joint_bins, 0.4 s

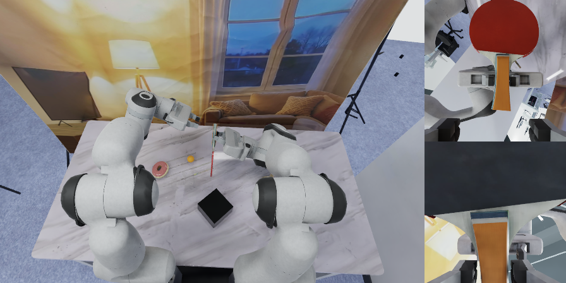R joints 1 8 -2 -137 107 82 112, 503 -18 376, 16 95 28, -87 0 50, 29. L joints -1 5 6 -114 -68 85 -44, 523 68 436, -17 -94 -30, 87 0 -50, 59. Camera -106 -9 1217, 57 1 -82, 5 -100 2

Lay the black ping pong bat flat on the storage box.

128 127 128 128 128 128 128 64 129 129 127 129 128 127 128 195
